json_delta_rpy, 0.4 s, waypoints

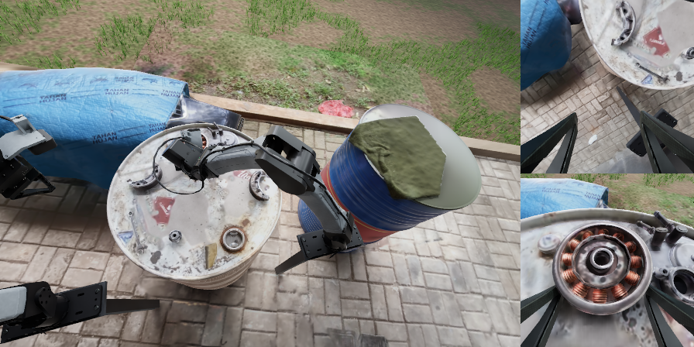R 401 -1 21, 76 1 -64, 2 -100 1, 98. L 260 341 212, 15 -20 -97, -77 -64 1, 75. Camera -84 -29 716, 45 -23 -86, -25 -96 12

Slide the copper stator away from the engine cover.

{"right": {"position": {"x": 8.0, "y": -0.3, "z": 0.6}, "rotation": {"roll": 0.0, "pitch": -0.8, "yaw": -0.3}, "grip": 1.00}, "left": {"position": {"x": -0.3, "y": 0.3, "z": -0.4}, "rotation": {"roll": 0.3, "pitch": -0.1, "yaw": 0.1}, "grip": 0.77}}
